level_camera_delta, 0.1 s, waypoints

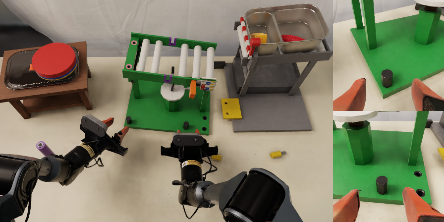R 66 782 380, 0 38 92, 100 -1 0, 50. L -152 775 407, 50 37 78, 84 1 -54, 49. Camera 849, 0 86 51, 100 0 0

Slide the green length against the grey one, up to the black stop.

R500501502499500500501 L500500499500500500501
